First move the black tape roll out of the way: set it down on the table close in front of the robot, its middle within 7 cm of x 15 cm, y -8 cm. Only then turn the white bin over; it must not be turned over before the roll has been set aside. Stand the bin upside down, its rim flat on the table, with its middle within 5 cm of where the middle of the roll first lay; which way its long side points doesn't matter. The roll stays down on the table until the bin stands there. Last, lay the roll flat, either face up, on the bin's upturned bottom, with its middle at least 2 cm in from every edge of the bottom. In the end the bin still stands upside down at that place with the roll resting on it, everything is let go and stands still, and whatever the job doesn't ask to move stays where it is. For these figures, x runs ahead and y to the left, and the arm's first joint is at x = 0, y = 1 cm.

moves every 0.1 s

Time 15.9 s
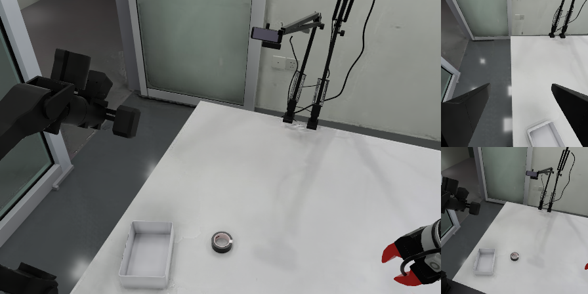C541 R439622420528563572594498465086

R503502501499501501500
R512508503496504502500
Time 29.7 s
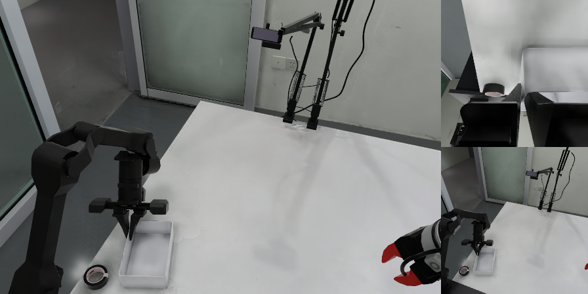C541 R444689385500579438600500500001

R505482502505502497499
R508477503508504495499
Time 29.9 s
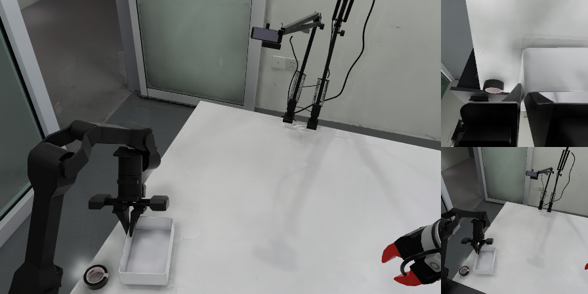C541 R445686385501581441600498499001

R511478504511505493499
R512481505511506493499
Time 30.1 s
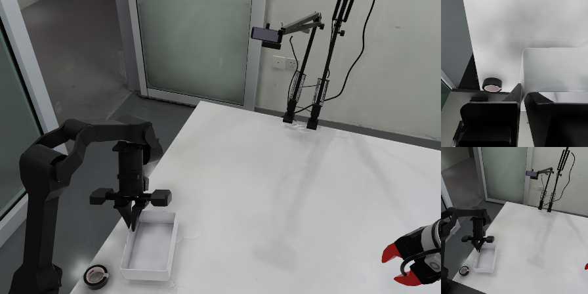C541 R446682386502584445600495496001

R509486504509504494499
R507491502506503496499
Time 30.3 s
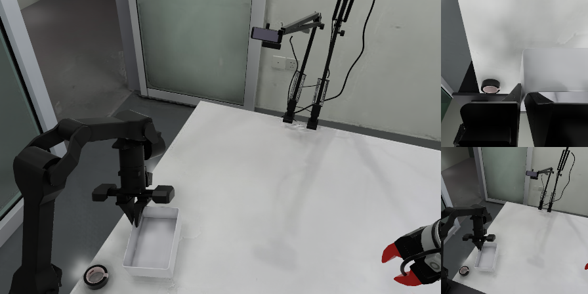C541 R449679387504588452599490491001

R503496501503501498499
R502498501
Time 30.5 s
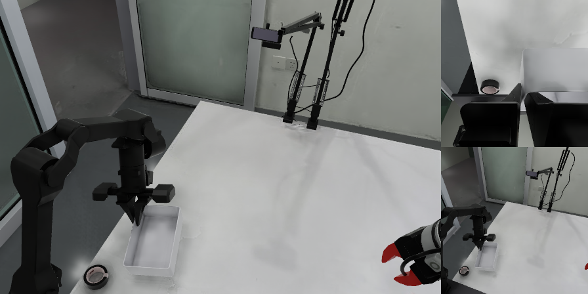C541 R449678387505588453599490491001

hold
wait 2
R503497502504502498499
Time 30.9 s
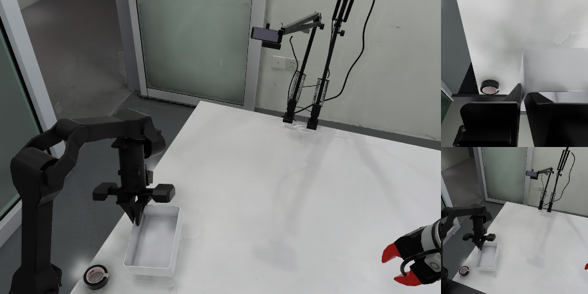C541 R449678387505589454599489490001

R506495502507504496499
R511490504511506493499
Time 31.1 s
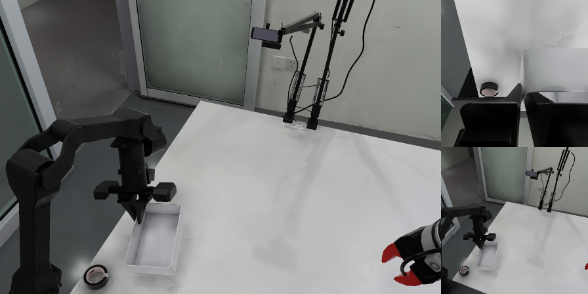C541 R451676388507591459598486487001

R515488505514507491499
R516487506516507490499
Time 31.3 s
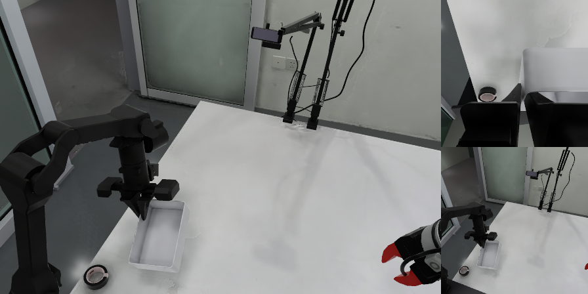C541 R454674389511594468596482480001

R516487506516507489499
R517487505515507489499
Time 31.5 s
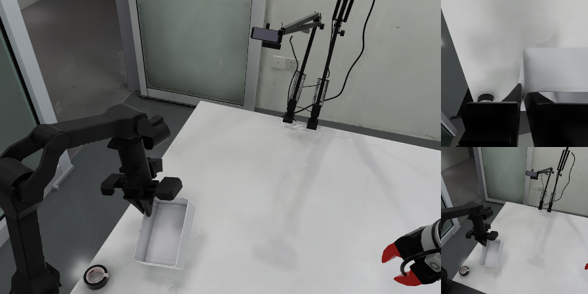C541 R457671390517596477594477473001

R517488505515507489499
R515490505514506490499
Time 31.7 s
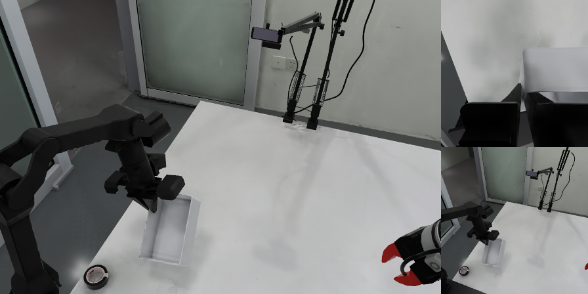C541 R461669391523596486590474466001

R514492505513506491499
R511494504510505493499
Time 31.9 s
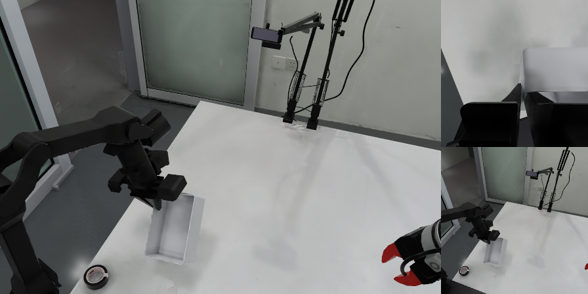C541 R463667392528596493587472461001

R511494504510504493499
R513494504512504492499
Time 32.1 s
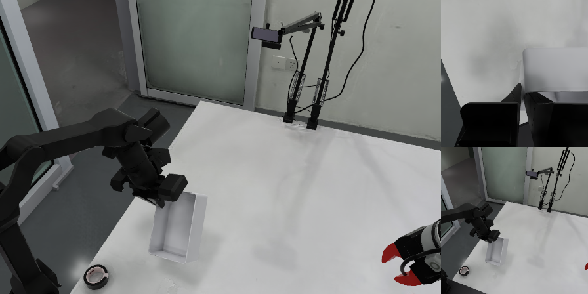C541 R465666393533594499585470456001

R511495504510504493499
R511496504510504492499
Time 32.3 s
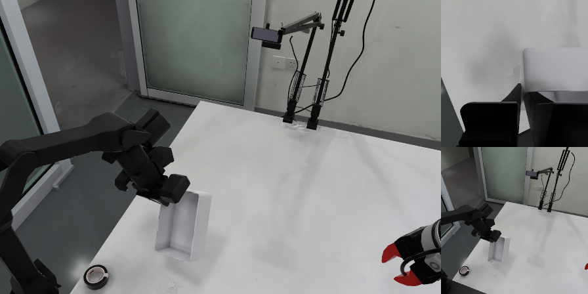C541 R468665393538593505582469451001

R513495505512505491499
R511496503510504493499
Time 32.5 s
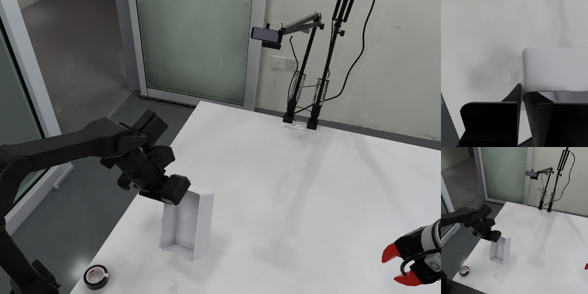C541 R470665394543589511578469446001

R511496503510504493499
R513498504512504492499
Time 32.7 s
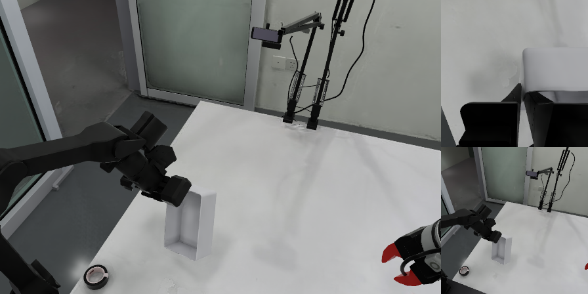C541 R472664395548586516575469442001

R511498503510504493499
R511498503510504492499
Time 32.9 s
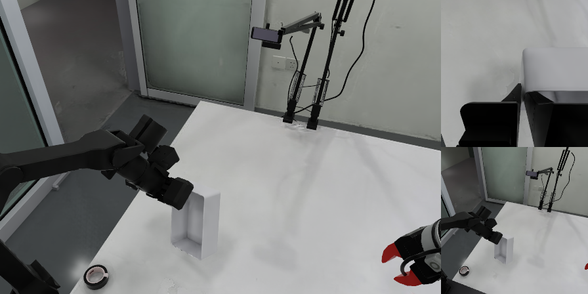C541 R475664396553582521572469438001

R513498504512504491499
R511499504510503493499
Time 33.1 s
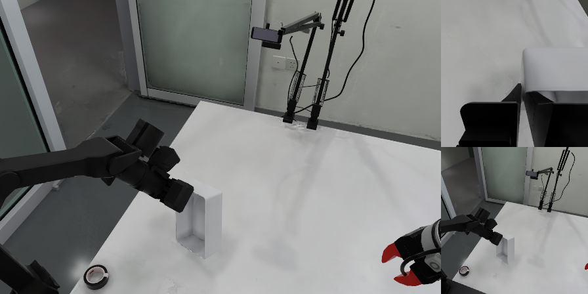C541 R477663396558577525568470433001

R511499503510503493499
R512500504512504491499
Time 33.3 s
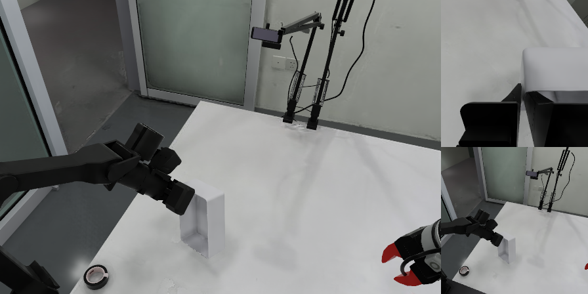C541 R479664397562572529566472430001

R511499504510503492499
R511499504510503493499
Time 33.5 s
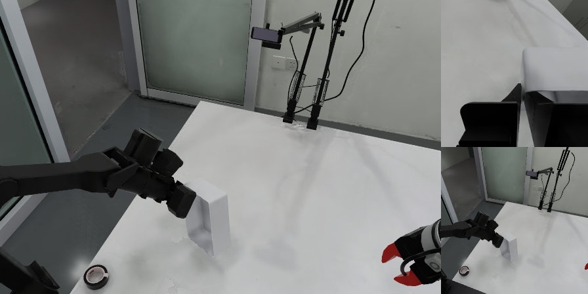C541 R482663398567566533562474426001

R513498504512504491499
R511500503510503493499
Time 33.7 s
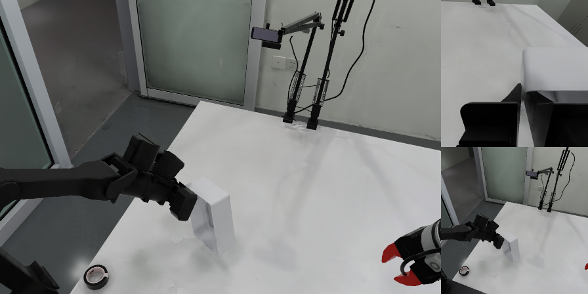C541 R484663399572559536559476423001

R511499503510502492499
R513499504512503491499
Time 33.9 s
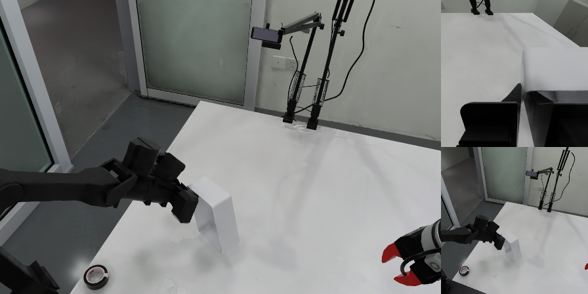C541 R486663399575553539556478420001

R510501503510503493499
R510500504510502493499
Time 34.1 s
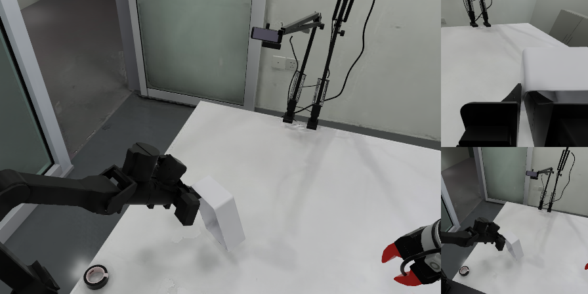C541 R488663400578547541554481418001

R512502503510503492499
R511502503510502492499
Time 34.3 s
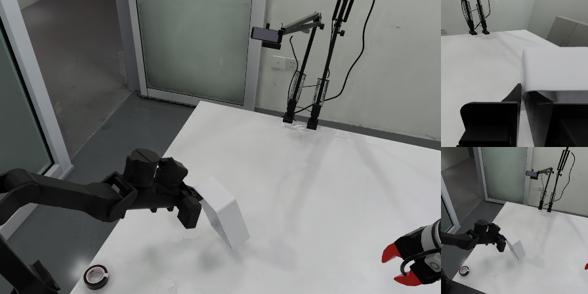C541 R491664401582538542551484415001

R510502503509502493499
R509503502508502494499
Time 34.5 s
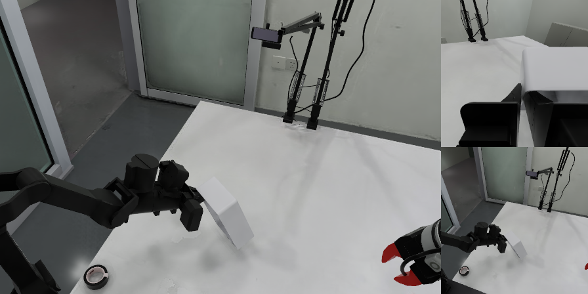C541 R493664401584532543549487414001

R509502502508502493499
R508502502508501494499
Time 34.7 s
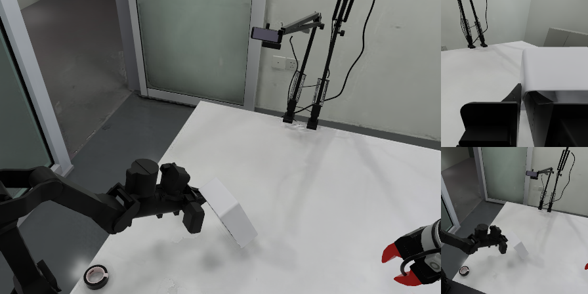C541 R495665402586526544548490413001

R504502502504501497499
R504502502504501497499
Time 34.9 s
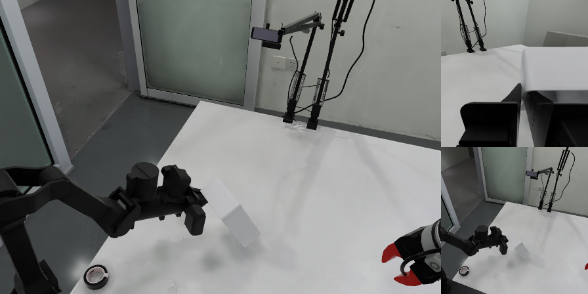C541 R496665402587523544547491412001

R505503502504500497499
R505503501505500496499
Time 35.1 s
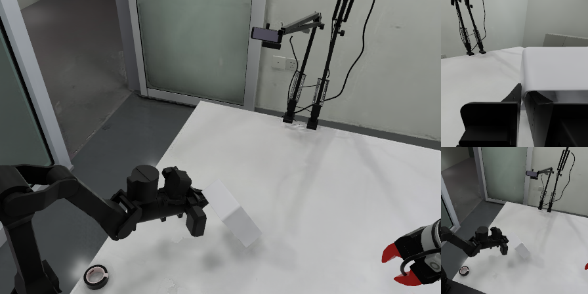C541 R497666402588519544546493411001

R505502501504501496499
R504503501504501497499
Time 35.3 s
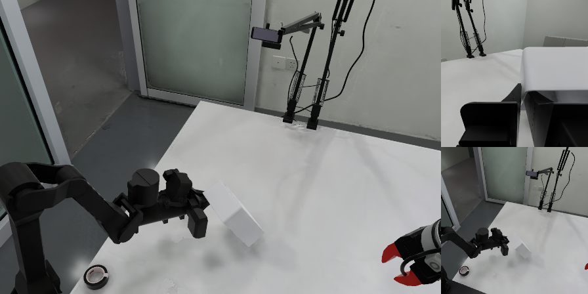C541 R498667403588516544546495411001

R503502502504500498499
R504502501503501497499
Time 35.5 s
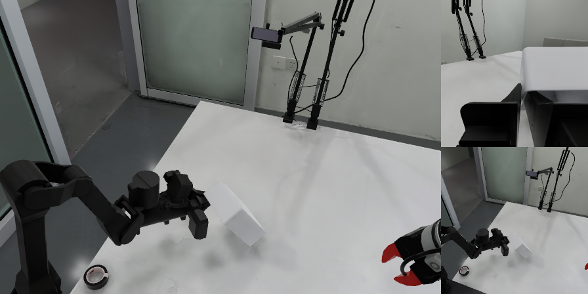C541 R498667403589513544545496411001

R503502501503501497499
R503502502503500498499
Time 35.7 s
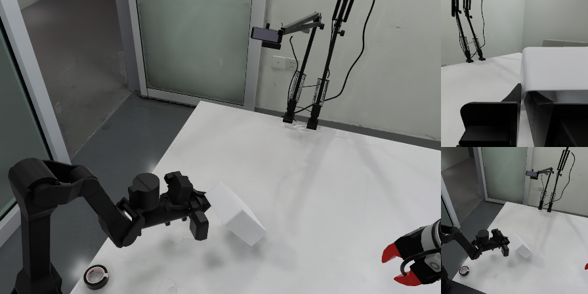C541 R499668403589511544544497410001

R503502501503500498499
R503503502502500498499
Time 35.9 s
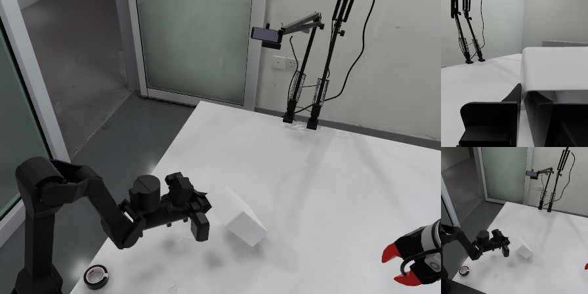C541 R500668403589509544544498410001

R502504501502500498499
R502503501503500498499
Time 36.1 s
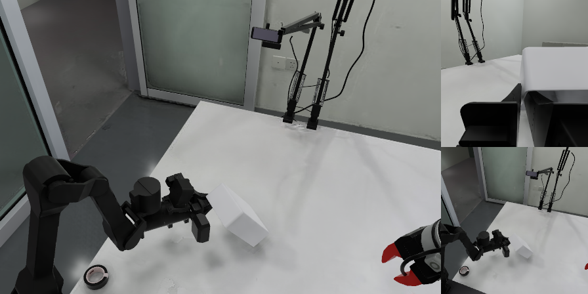C541 R500669403590507544544499410001

R503503501503500498499
R503502501
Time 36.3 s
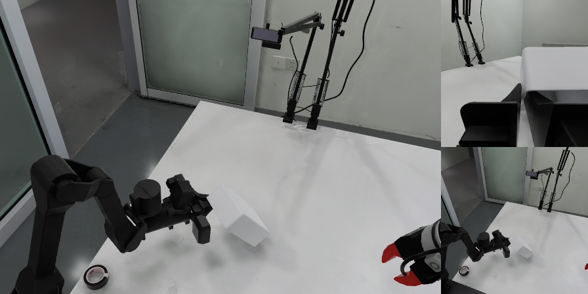C541 R500670403590505544544500410001

R502501501
hold
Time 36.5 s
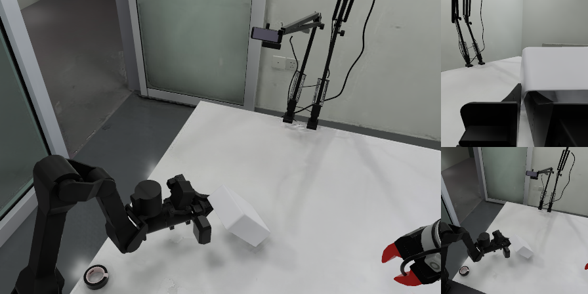C541 R501670403590505544544500410001

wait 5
R500502500
R499504501500500499499
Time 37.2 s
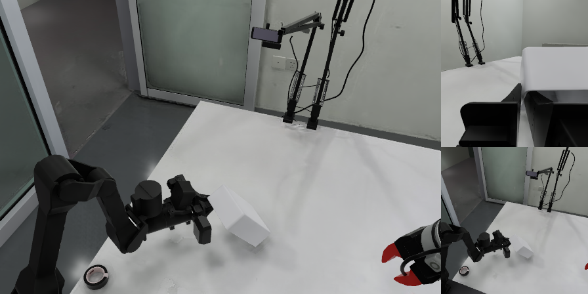C541 R501670404590505544544500410001

R499507500
R499509499
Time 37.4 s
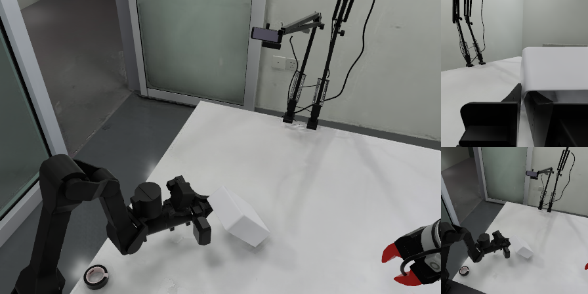C541 R501671404590504544544500410001

R496511497500500501540
R493511497499500502540
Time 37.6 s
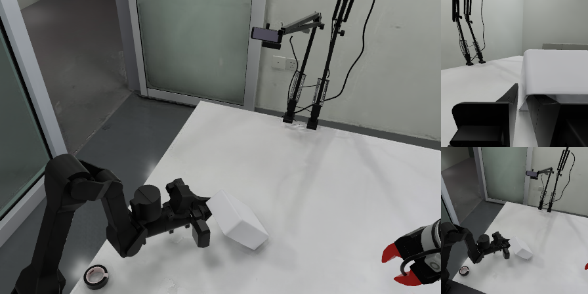C541 R500674403590505544544500410020

R494508497499500502540
R494509497498501505519
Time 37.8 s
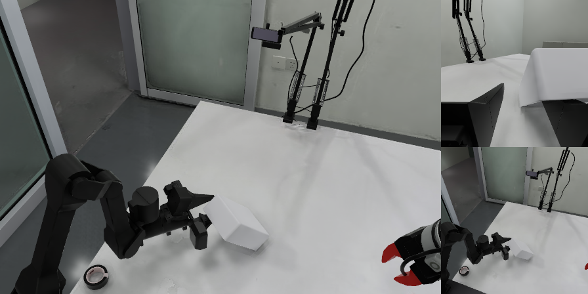C541 R498675403589507544544500410049

R493511496497501507500
R492513495496500509500
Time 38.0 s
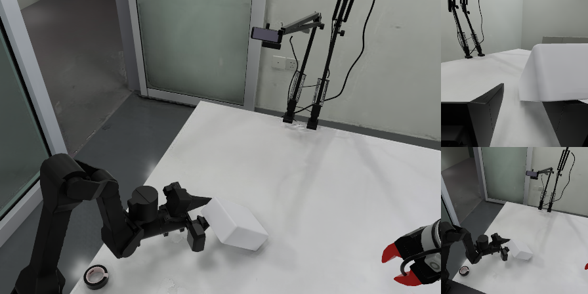C541 R497678402589513543544500410049

R493511496496500508500
R492511496496500508500
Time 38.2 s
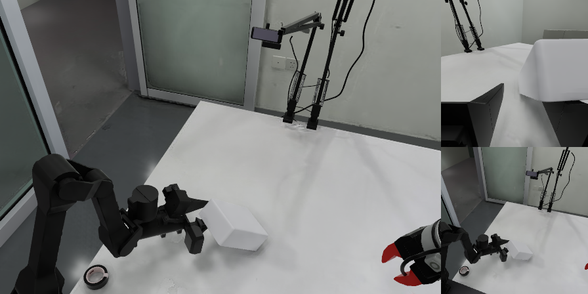C541 R496679401588518543544500410049

R492512495496500509500
R491513495495500510500
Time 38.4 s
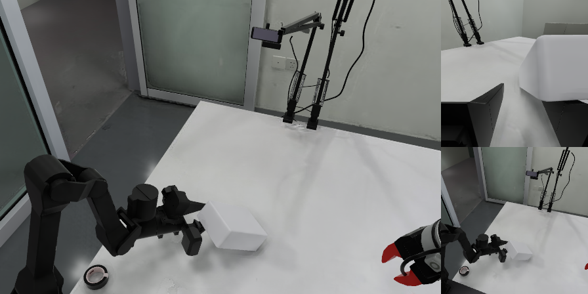C541 R494682400587526542544500410049

R492513496496500509500
R492513496496500509500
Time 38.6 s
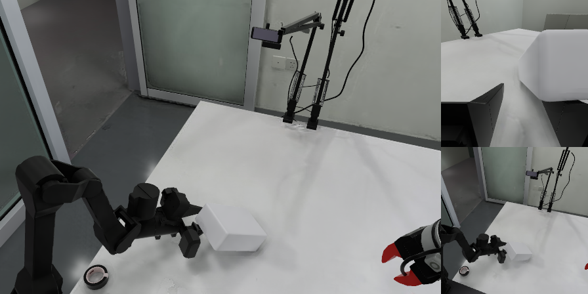C541 R492685399585533541543500410049

R492513496496500509500
R492513496495500509500
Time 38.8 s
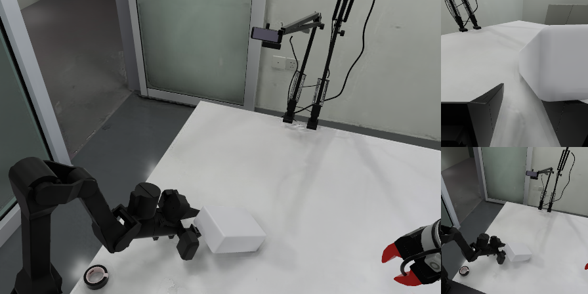C541 R490687398583540540544500410049

R493512496495500508500
R493511497496500509500
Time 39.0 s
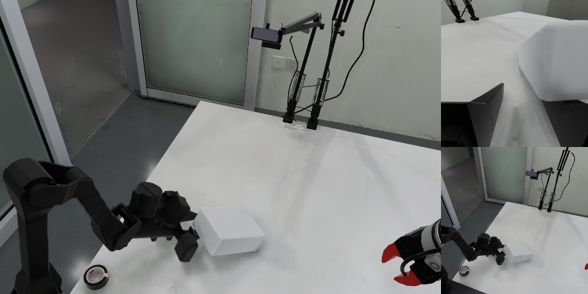C541 R489690398580546538543499410049

R492512497496500509500
R492512496496500510500
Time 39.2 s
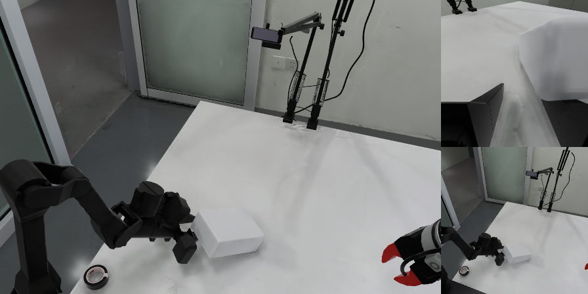C541 R487692397577552537543500410049

R493510497496500508500
R491506496497500507500
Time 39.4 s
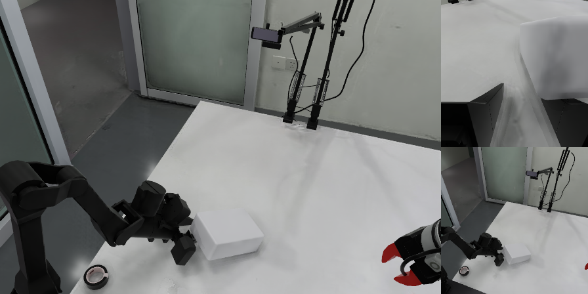C541 R486694396574557536543500410049

R488504495497500506500
R486503494497500506500
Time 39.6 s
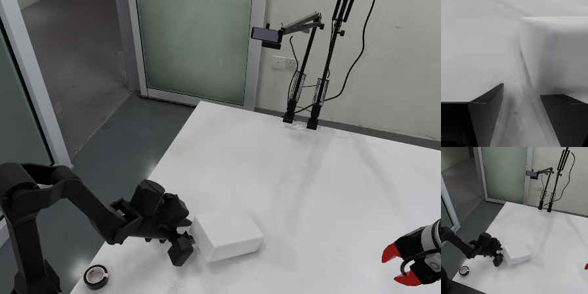C541 R483695395572561534543500410049

R488503495498500506500
R489501494498500505500
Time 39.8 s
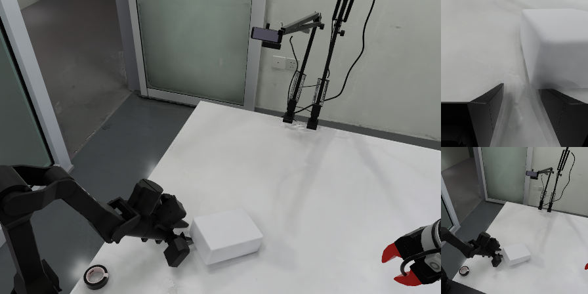C541 R481695394569564533543500410049

R488500493497500505500
R486500493497500506500
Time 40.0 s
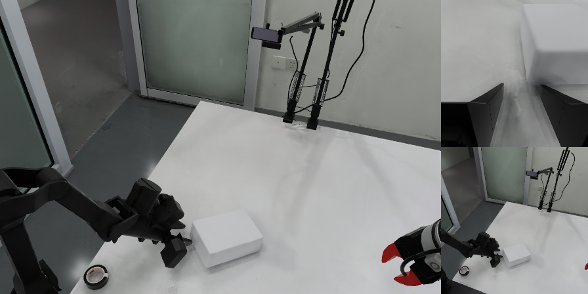C541 R479695393567566533543500410049

R486500494498500506500
R484492492496500509537
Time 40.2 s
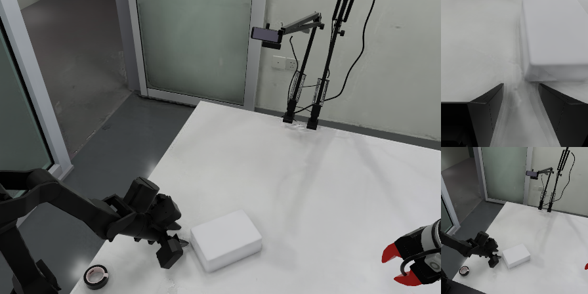C541 R476694392564570531543500410056

R480486490493500513537
R481480490492500516523
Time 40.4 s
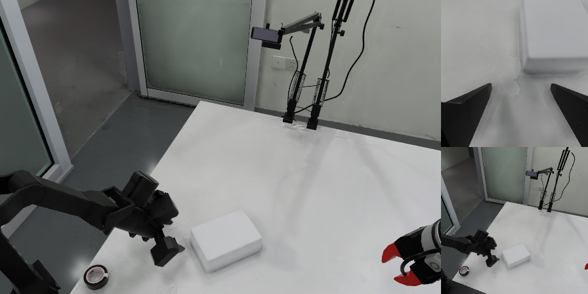C541 R472691389556578526543499410086

R484478492492500517500
R489482495494500514500
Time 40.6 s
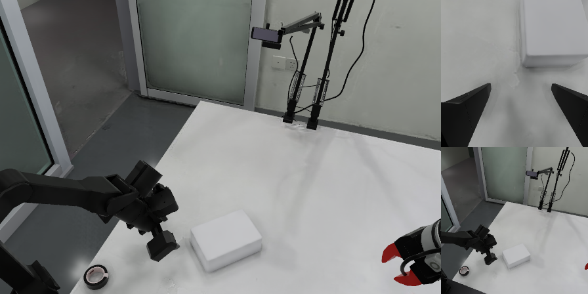C541 R469686388547585522543500410086

R491487495495500511500
R496493498498500505500
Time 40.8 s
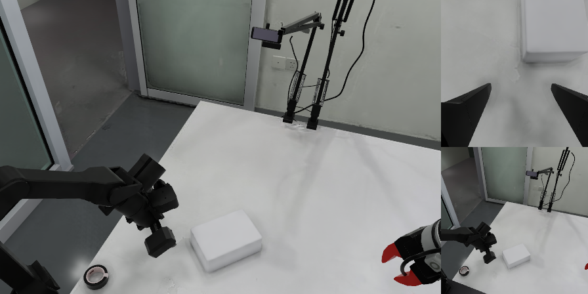C541 R468684388542589520543500410086

R499498499
hold
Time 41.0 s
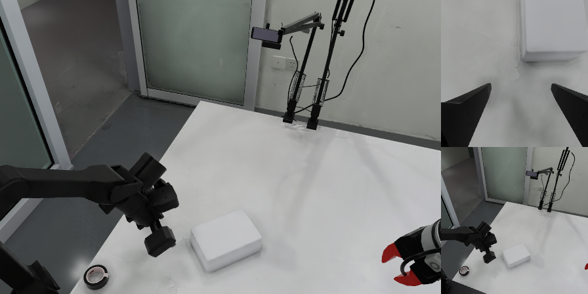C541 R468684388541589520543500410086

hold
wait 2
R496500498499499500500
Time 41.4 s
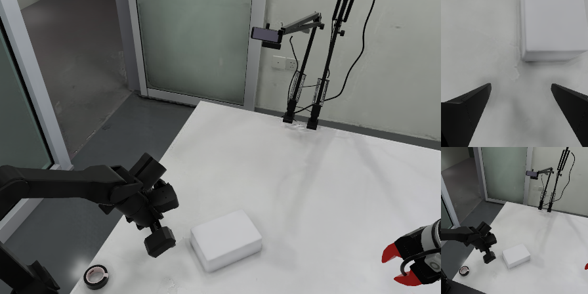C541 R467684387541589520543500410086

R487498493498496501500
R474496487497492503500
